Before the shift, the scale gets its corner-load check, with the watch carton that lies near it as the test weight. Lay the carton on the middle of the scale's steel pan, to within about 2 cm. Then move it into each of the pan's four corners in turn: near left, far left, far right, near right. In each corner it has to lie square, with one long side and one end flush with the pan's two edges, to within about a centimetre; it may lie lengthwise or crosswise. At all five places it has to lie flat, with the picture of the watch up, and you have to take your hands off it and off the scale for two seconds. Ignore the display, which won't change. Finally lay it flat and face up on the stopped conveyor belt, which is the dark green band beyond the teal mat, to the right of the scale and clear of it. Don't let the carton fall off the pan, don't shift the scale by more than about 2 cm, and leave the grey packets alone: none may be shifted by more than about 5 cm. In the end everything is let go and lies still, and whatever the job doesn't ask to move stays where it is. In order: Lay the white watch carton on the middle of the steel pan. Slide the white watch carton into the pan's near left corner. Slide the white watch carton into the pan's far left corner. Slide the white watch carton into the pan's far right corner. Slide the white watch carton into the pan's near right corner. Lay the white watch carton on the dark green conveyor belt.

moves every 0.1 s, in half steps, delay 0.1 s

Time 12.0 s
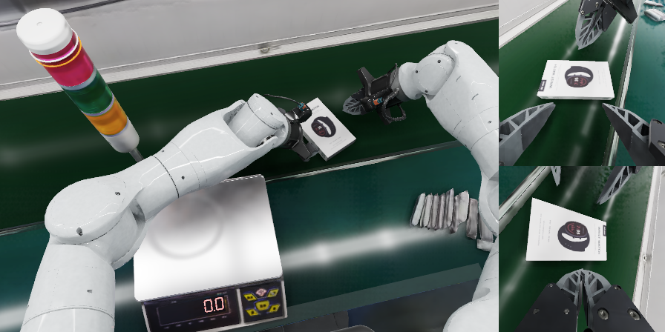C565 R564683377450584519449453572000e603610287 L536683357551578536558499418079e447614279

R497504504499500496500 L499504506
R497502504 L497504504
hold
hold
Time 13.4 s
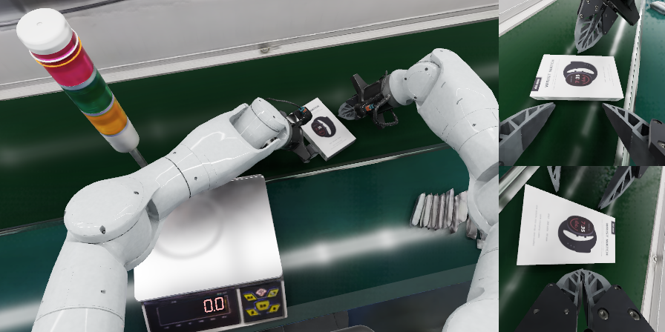C565 R563690377451585519449454573000e600613288 L538691359551578536558500418079e453616280

R486514488 L511512508
R484506487 L511506508
R486498488 L511500508
R490494488 L511496508
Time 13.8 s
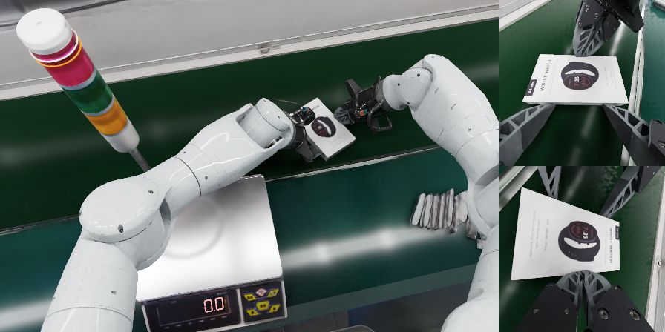C565 R560692375452585519449455573000e601613287 L540692360551579535558499418079e457616280

R489496490 L507496505
R489490492 L503486505
R487482492 L503474505
R489476494 L503466507
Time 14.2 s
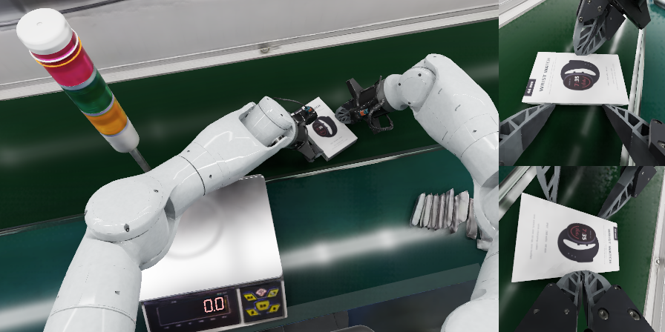C565 R561689375452586519449455573000e603612286 L541692360550580534557499418079e458615280

R488474496 L505462509
R488474496 L505464507
R488474496 L505464507
R488484496 L503474509
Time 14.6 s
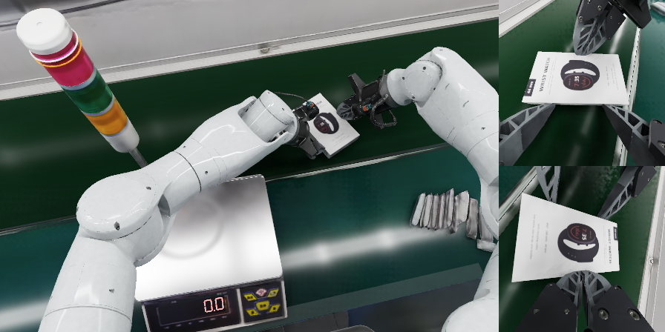C565 R561684375452586520449455573000e604611286 L541687360550580534557499418079e456614281

R488492496 L503482509
R489498494 L503488507
R489498494 L503488507
R489500494 L503490507
R489500494 L503490507
R489500494 L503490507
R489500494 L503490507
R489500494 L503490507
R489500494 L503490507
R489500494 L503490507
R489500494 L503490507
R489500494 L503490507
R484494483 L501484496
R480490473 L496480485
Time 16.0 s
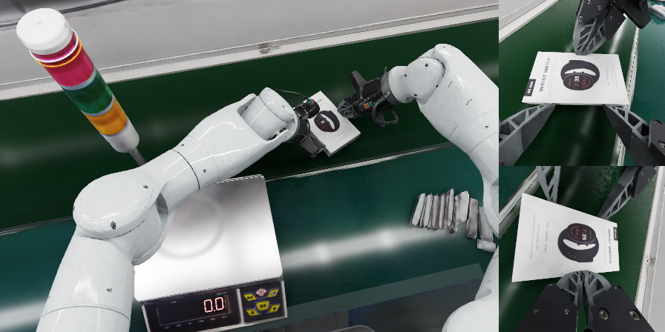C565 R560683375452586520449455573000e606610285 L540685360550579535558500418079e454614281

R481490467 L497478479
R481492467 L497480477
R481492467 L497478479
R481492467 L497478479
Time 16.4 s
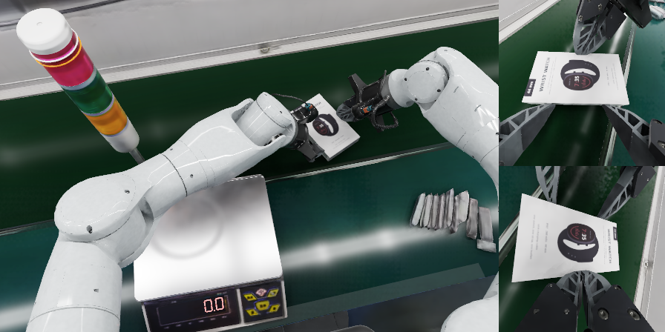C565 R559681370452586520449455573000e610608282 L538683354550580535558500418079e449614280

R481490467 L497478479
R481490467 L495478479e474490498
R481490465495496503500 L495478477e474486500
R481490467 L495478481
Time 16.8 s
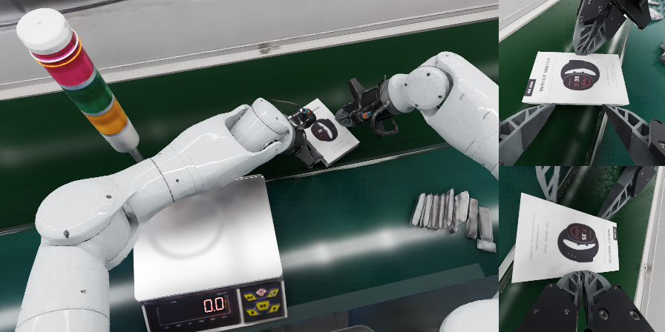C565 R557678364452586519449455573000e613607278 L537680349550579534558499418079e443614279

R481490467 L497480481
R479490466496496501500 L495480479
R479490466496496501500 L495478479500500500500
R479490466 L495478479e480482499
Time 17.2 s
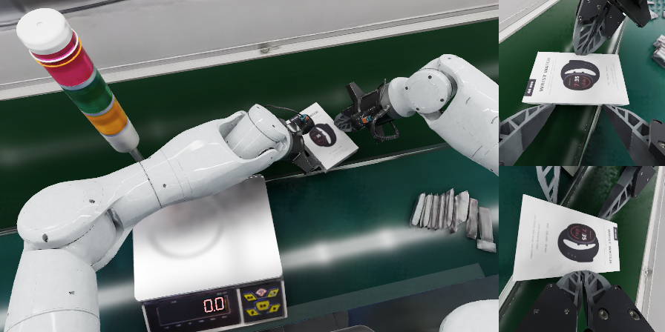C565 R555676359452586517448456574000e615605276 L535678344549580534558500418079e438613278

R481488467496496501500 L497478479e478478501
R479488466493496503500 L493478481
R479488468493496503500 L493478481
R479488468496496501500 L495478481
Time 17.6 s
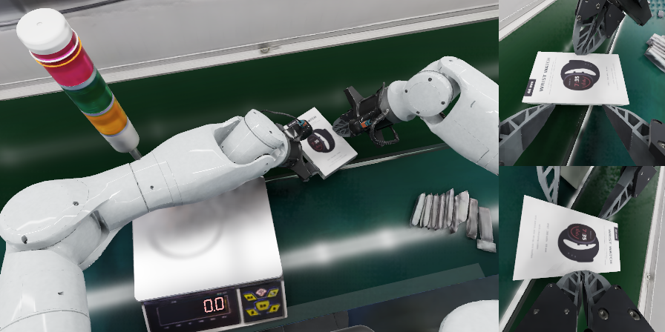C565 R553674354452586515448459575000e617603274 L533676339549580534557499418079e434610277

R479486468496496501500 L495476481
R479486466494496501500 L495478479e478474499
R479486468493496503500 L493478481e480468501
R476486470493496503500 L490478484
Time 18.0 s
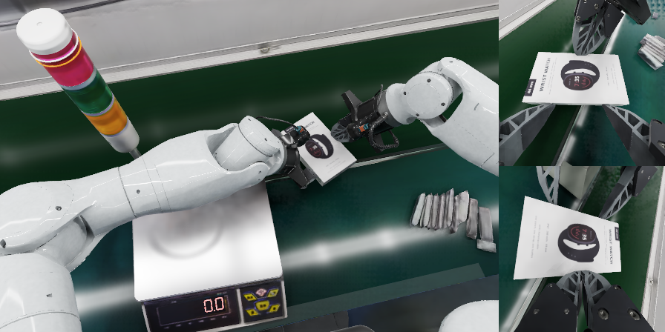C565 R551672349452587511447461576000e618602273 L531673334549580533558499418079e430609275

R476486470494496501500 L493478483
R476486470494496501500 L493478483
R476484470493496503500 L493476483e482476497
R476484470493496503500 L493476483e482470499
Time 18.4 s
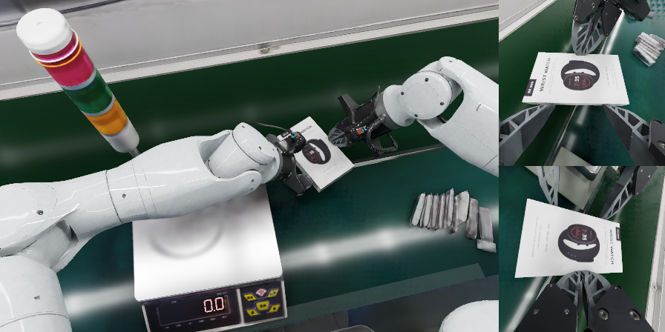C565 R549669344453588507447465577000e619601272 L528671329549580533558499418079e426606274

R476484470493496503500 L491476482
R474484470493496503500 L491478482502500500500
R474484470491496503500 L491478482
R476484470491496503500 L490478484
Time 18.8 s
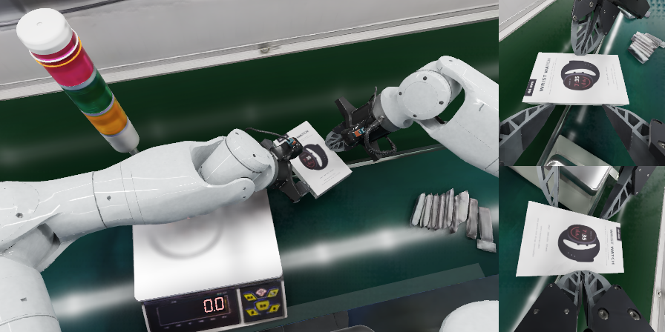C565 R546667340453588503446469578000e619601272 L526668325549581533557499418079e422602273

R474484472493496503500 L490476484e483472495
R474484470493496503500 L490476484e483468495
R474484470493498503500 L488478484
R474484470491498503500 L488480484502502498500
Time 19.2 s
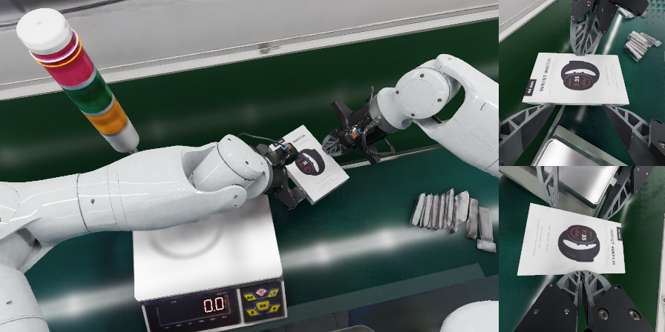C565 R543665335453588499446472579000e619600272 L523666320548581533557499418079e418598271

R474484470492498501500 L488480484
R472484469491500503500 L486480486502504500500
R470486469491500503500 L484482485e481470489
R472488469491500503500 L486482486502504498500e481468489
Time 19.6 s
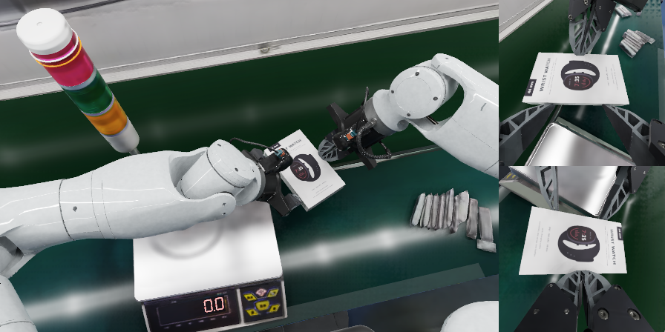C565 R540662331453588495448477582000e619600272 L520663316549581532555499417079e414596268

R470488469491500503500 L484484485502506498500
R470490469491500503500 L484486485502506498500
R470490469493500503500 L482486485502506500500
R471492467493502505500 L482488485502506500500
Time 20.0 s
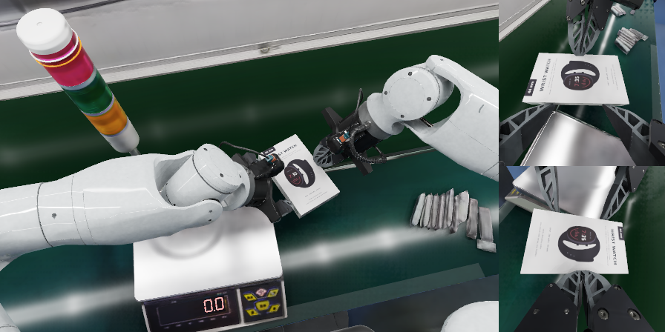C565 R537661326453588492450481584000e619600273 L515662312550581530552499414079e411592265

R471492467491504505500 L482490485502506498500
R471494467491504503500 L484492485502506498500e482476483
R470496469491502503500 L482492487502508498500e484474483
R468498469491502505500 L480492487502508500500
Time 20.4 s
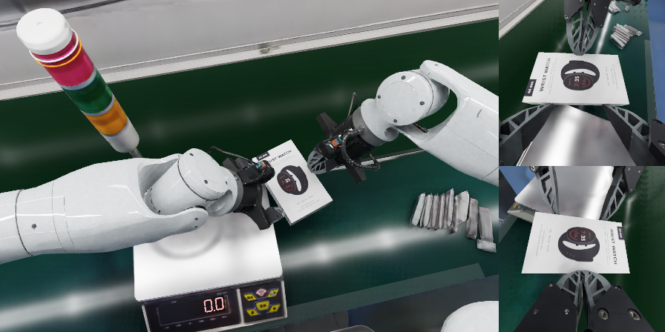C565 R533660322452587490454485588000e619600272 L511661309551581527547500412079e407589262

R468500469491504505500 L482494485502506500500
R469500467491504503500 L482494485502508498500
R469500467493504503500e499496504 L482494485502510498500
R468498469493504505500e500496502 L482494487502508498500
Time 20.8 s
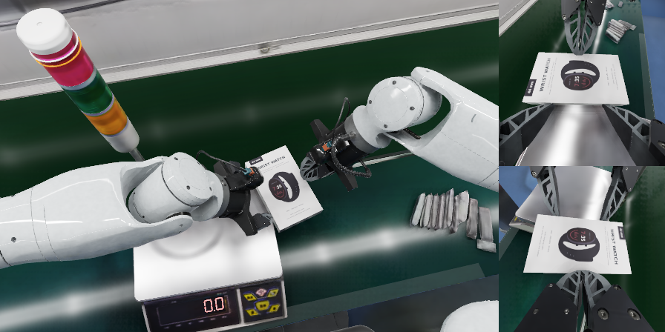C565 R528661317450586489459489591000e619601273 L506662306552582525543501409079e403587257

R470496469493504503500 L484492487502508498500
R470496471493504503500 L484492487502508498500
R468498471493504505500 L482494487500508498500
R468498471493506505500 L482494487500508498500
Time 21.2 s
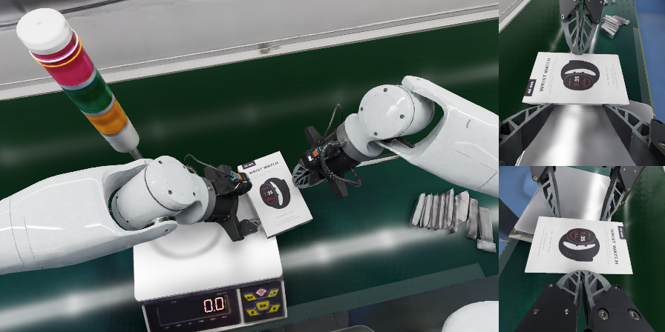C565 R524660313449585488464492593000e619600273 L501662303553582522537501407079e400585252

R468498471495504503500 L481494489502508498500
R468498471495504503500 L481494489502508498500
R466498470493504503500 L482494487502508498500
R468498471495504503500 L484492487503508496500
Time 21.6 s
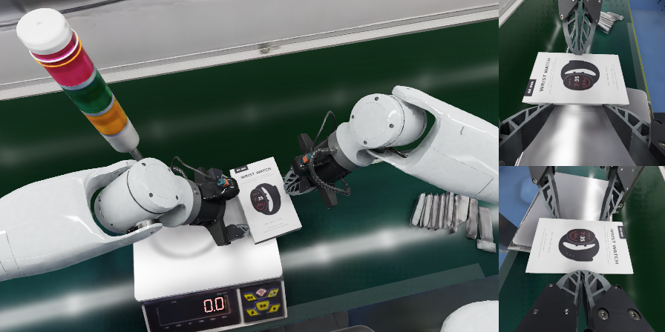C565 R520661310448585488470495595000e618602273 L496662301553582520532502405079e397584247

R468496473495504505500 L483492489501508496500
R466496472495504505500 L481494489500508498500
R466496474497504504500 L481494489502508498500
R466496472497502504500 L483494489502508498500
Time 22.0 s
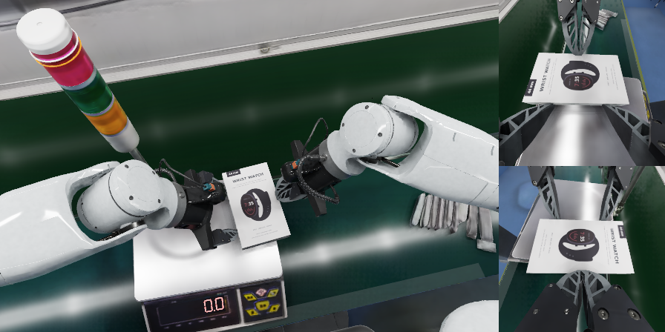C565 R515661306446584490475496597000e617603274 L491662299554582517527502404079e395583242

R466496472497502504500 L482494487500508498500
R466496472497502504500 L482494487501506496500
R466494474497502504500 L481494489501506496500
R466494474497502504500 L483494489502506498500
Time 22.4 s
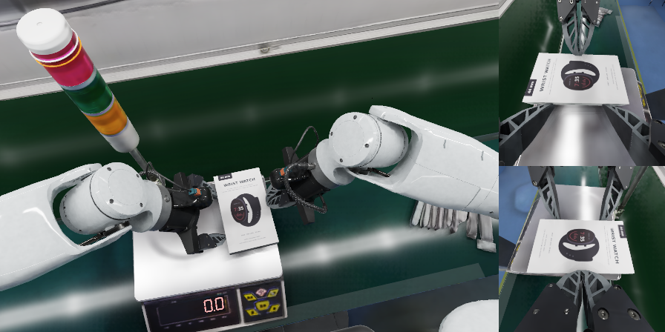C565 R510661303446584491479497598000e615606276 L485662296555582515523502403079e393582237

R463496476 L481494489502506498500
R464496474499500504500 L482494487500506498500
R464496474 L482494487501506496500
R466494474499500504500 L484494487501504496500
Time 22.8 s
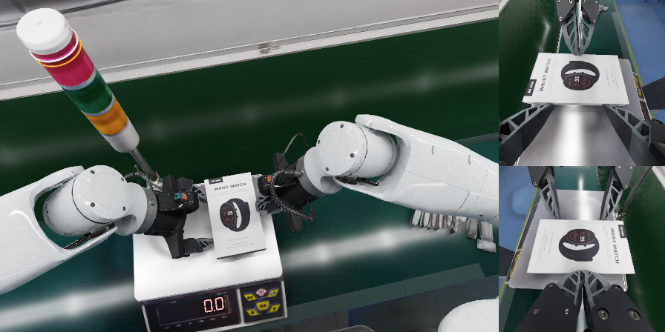C565 R505661300446584493482497598000e613608278 L480662294555582513520502402079e391582232

R465494476e485504516 L484494487
R463494476e483502520 L484494487502504498500
R465494476500498502500 L484494487
R465494476 L484494487
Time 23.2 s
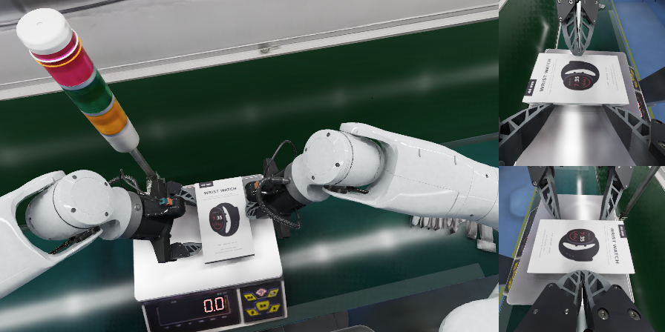C565 R499661298445583494484497599000e610610281 L475662292555582513518503402079e390583226

R463496476 L484496487
R463496476 L482496485
R464498474e479502519 L482498485
R465500476e479498519 L484500487
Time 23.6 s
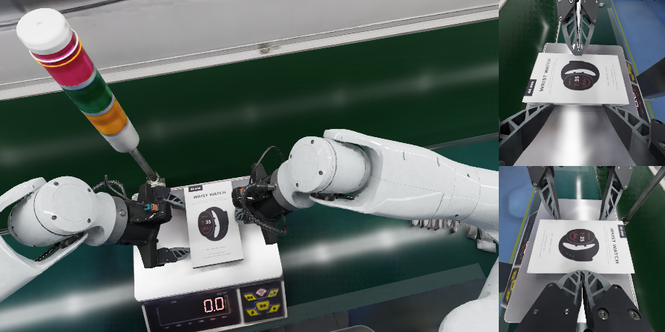C565 R494662295445583494485497599000e605613284 L469663290555582513518503402079e389584220

R469504477 L488502488
R473506478 L492504487
R479504479 L498502490
R486510484 L505506493
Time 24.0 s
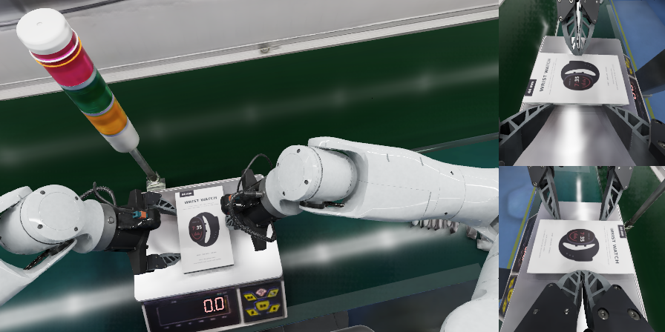C565 R490663293445583494484496599000e603613286 L465664288555582513518503402079e389586216

R490514486e501484508 L510512498
R492508487e502478510 L510508498
R500502490 L505500497
R505504491 L501498496
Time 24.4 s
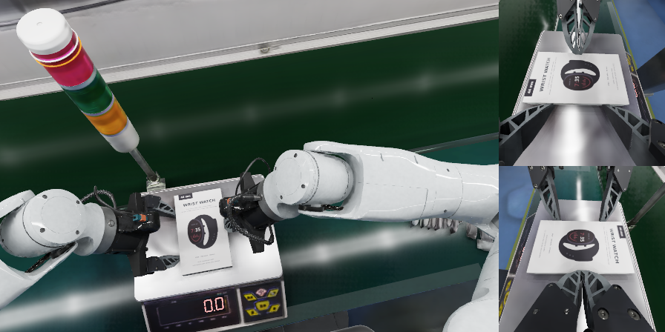C565 R490665293444583494484496599000e603611287 L465666287555582513519503402079e389586216

R511506492 L497500495
R511504496 L492504497
R516496500e516472498 L484496498
R520488501e521464495 L478488497
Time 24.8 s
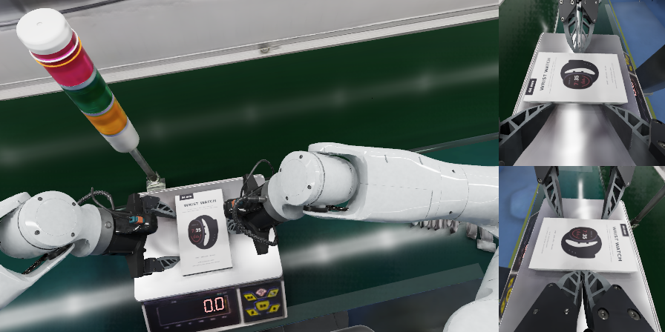C565 R492666291444582492482498598000e605609286 L464666286557582512517503401079e389586214

R523480508 L478480499
R517476505 L480478501
R510484502 L490486502
R502492502 L495494503
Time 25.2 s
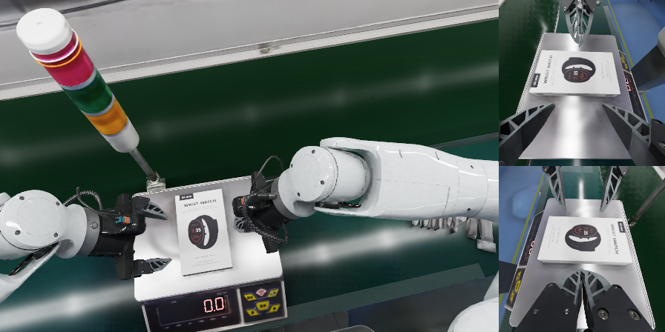C565 R496663293444583493483497598000e608605285 L460663286557581512517503402079e389587210

hold
hold
hold
hold
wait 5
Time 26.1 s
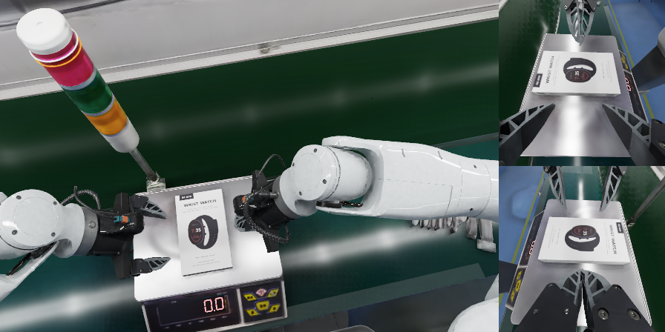C565 R495662293444583493483497598000e608604285 L460663286557581513517503402079e389587210

hold
hold
hold
hold
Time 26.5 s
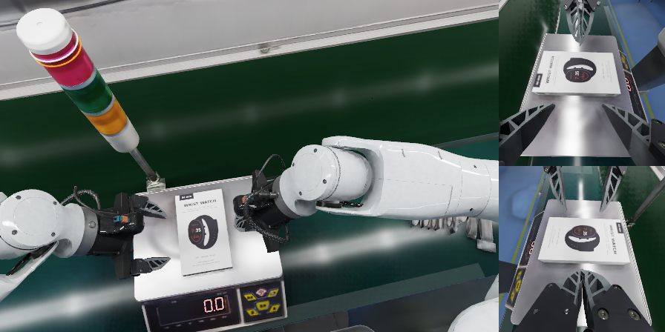C565 R495662293444583493482497598000e608604285 L460663286557581513518503402079e389587210

hold
hold
hold
hold
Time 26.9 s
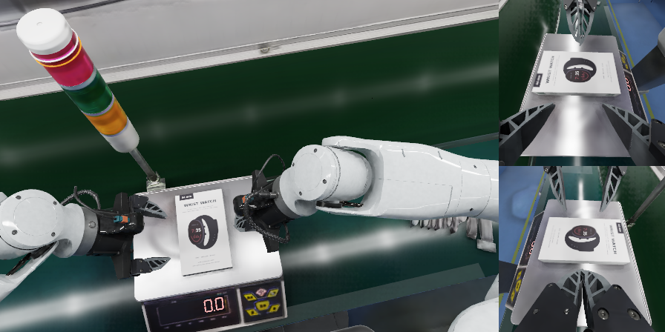C565 R495662292444583493482497598000e608604285 L460663286557581513518503402079e389587210

hold
hold
hold
hold
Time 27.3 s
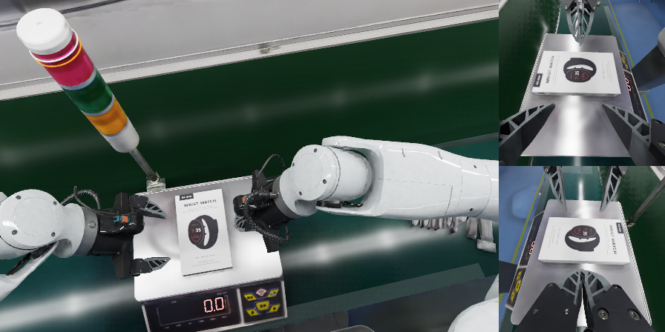C565 R495662292444583493482497598000e608604285 L460663286557581513518503402079e389587210

hold
hold
R496506499 L506506501
R492512499 L510512502
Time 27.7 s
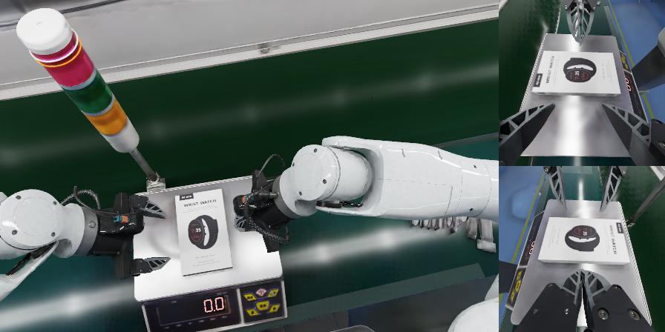C565 R495662293444582493482497598000e608605285 L460663287556581513518504402079e389587210

R490518498 L512518500
R490522496 L512520498
R488520496 L514518498
R486520496e488494514 L516516498
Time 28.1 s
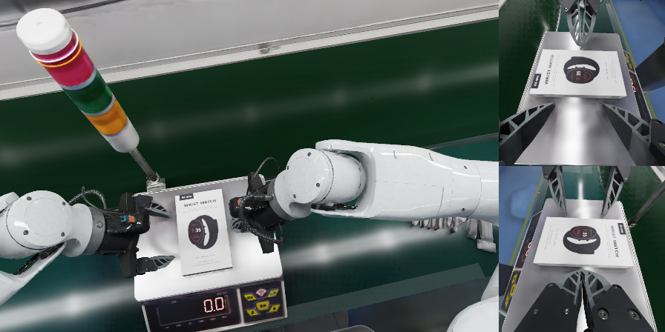C565 R493665292444582493482497598000e606606286 L462666287556582513518504402079e389587213

R486514496e487490516 L518510499
R488506500 L519504497
R486498500 L519498497
R488496498 L518494499
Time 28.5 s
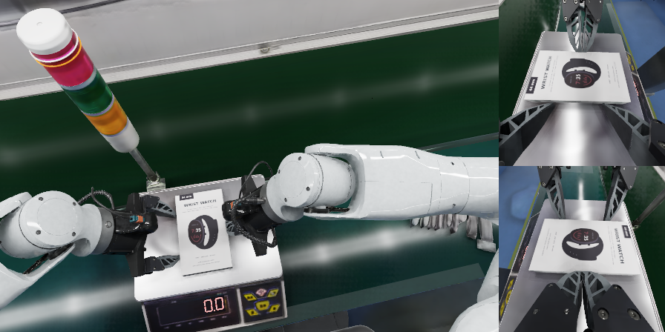C565 R490666291444583492482497598000e604605289 L465667287556582513518503402079e389586215

R490490498 L514488498
R492484499e496478510 L512482498
R483482491e489476517 L503482492
R474486488 L494484487
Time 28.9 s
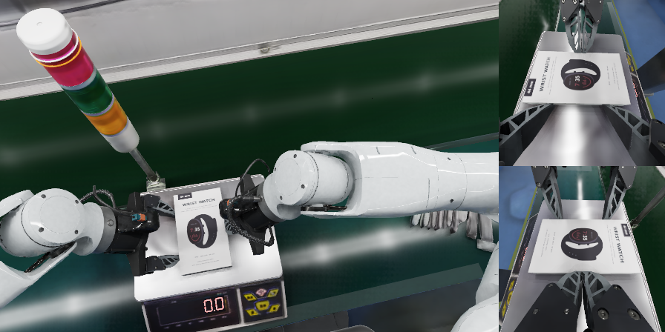C565 R489665292445583493484498599000e602604291 L464666287555582513519503402079e389586214

R468492483 L490490484
R469494481 L490492484
R469496481e475492520 L489494482
R469498481e472486522 L489494482
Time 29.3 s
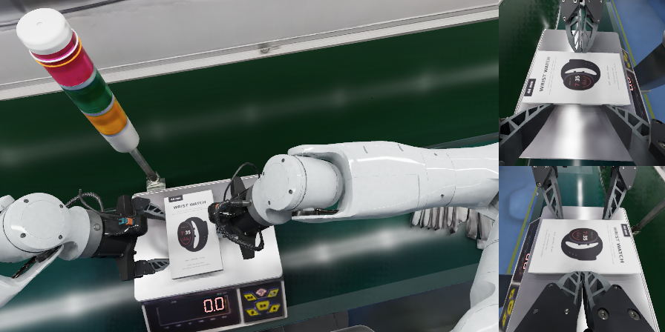C565 R484664289445583493484497599000e597604294 L459665285555583513519503402079e389588209

R468496483 L488494484
R468496483 L488496486
R468496483 L488496484
R466496483e468484521 L488496484
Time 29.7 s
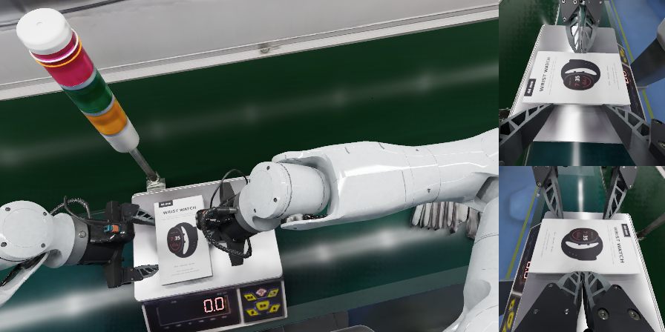C565 R479664286445583493483497599000e592603297 L454665282555582513519503402079e390589203

R466496485e466474523 L486496486
R468496487 L488494488
R468496485 L488494486
R468496483 L488494484
